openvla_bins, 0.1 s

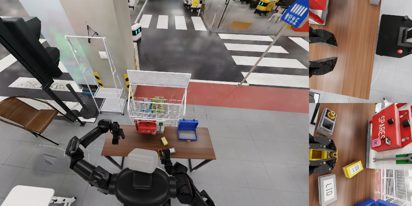R 72 484 1195, -19 -18 96, 98 -4 19, 16. L -336 359 1190, -1 62 78, -100 6 -6, 27. Camera 1357, 1 -62 -79

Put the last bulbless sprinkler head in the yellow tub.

127 129 130 125 132 126 0 128 128 128 128 128 128 73
